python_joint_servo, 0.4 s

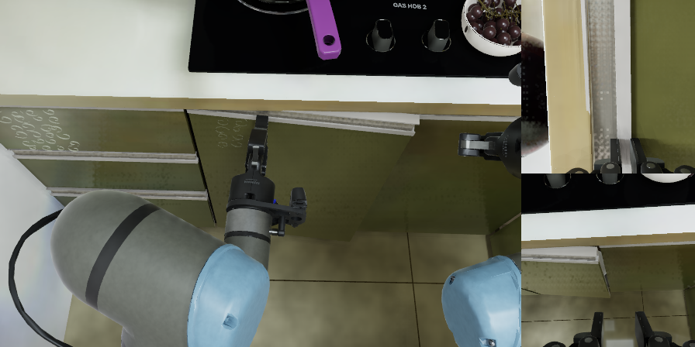R joints -74 -55 -112 -76 85 16, 378 -326 102, 47 2 -88, -2 -100 -4, 30. L joints -117 -124 -132 76 113 90, 502 -19 -66, 100 -9 -1, -1 0 -100, 12. Camera 61 -30 694, 41 1 -91, 3 -100 0
right.servo_j([-1.286, -0.961, -1.962, -1.334, 1.481, 0.281])
right.gripper.move(0.030)
left.servo_j([-2.042, -2.166, -2.304, 1.327, 1.973, 1.568])
left.gripper.move(0.012)

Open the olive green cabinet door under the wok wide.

right.servo_j([-1.268, -0.990, -1.973, -1.300, 1.505, 0.324])
left.servo_j([-1.898, -2.127, -2.453, 1.436, 1.649, 1.569])
left.gripper.move(0.000)
